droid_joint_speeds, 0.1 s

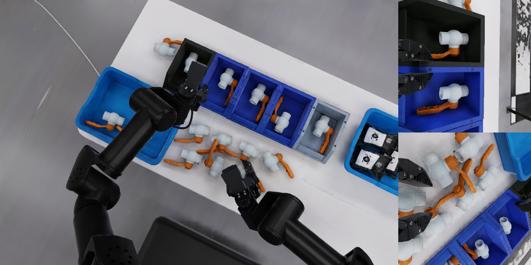R joints -46 -24 80 -106 -65 52 -41, 397 78 55, 52 35 -78, 77 -59 24, 51. L joints -32 35 -24 -82 65 57 29, 587 308 67, 57 1 -82, 2 -100 0, 23. Camera 210 125 1410, 17 8 -98, 45 -89 0

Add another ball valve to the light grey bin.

[0.00, 0.07, 0.08, 0.23, 0.16, -0.15, 0.18, 0.53, 0.00, 0.00, 0.00, 0.00, 0.00, 0.00, 0.00, 1.00]
